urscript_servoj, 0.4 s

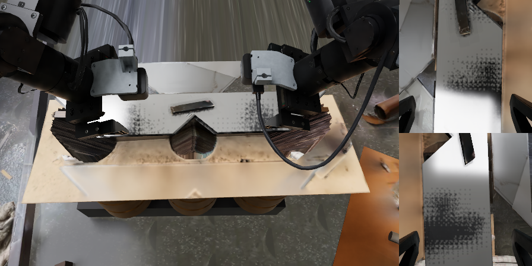R joints 19 97 77 -49 -21 -71, 346 -130 145, 20 44 -88, 97 1 23, 98. L joints -20 93 72 -46 19 65, 336 131 147, 24 -44 -87, -97 -7 -23, 98. Camera 48 7 562, 48 -3 -88, -2 -100 3
servoj([0.3258, 1.6928, 1.3453, -0.8584, -0.3604, -1.2429]) # right
rq_move(0) # right
servoj([-0.3438, 1.6215, 1.2631, -0.8020, 0.3393, 1.1368]) # left
rq_move(0) # left

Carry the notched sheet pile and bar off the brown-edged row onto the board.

servoj([0.3412, 1.7070, 1.3391, -0.8582, -0.3937, -1.2481]) # right
servoj([-0.3544, 1.6394, 1.2583, -0.7974, 0.3720, 1.1555]) # left
